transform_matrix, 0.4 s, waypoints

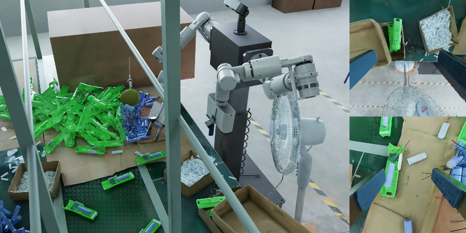R 496 35 96, 53 28 -80, 28 -95 -15, 71. L 346 487 365, 3 0 -100, 3 -100 1, 94. Camera 912 1537 1289, -28 -78 -56, -94 34 0
right matrix: 0.799 0.277 0.533 0.496 0.140 -0.949 0.283 0.035 0.584 -0.152 -0.797 0.096; gripper: 0.071
left matrix: 0.999 0.027 0.029 0.346 0.027 -1.000 -0.005 0.487 0.029 0.006 -1.000 0.365; gripper: 0.094

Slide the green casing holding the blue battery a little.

right matrix: 0.740 0.445 0.504 0.525 0.321 -0.893 0.316 -0.030 0.590 -0.072 -0.804 0.110; gripper: 0.072
left matrix: 0.999 0.028 0.030 0.346 0.028 -1.000 -0.004 0.487 0.030 0.005 -1.000 0.366
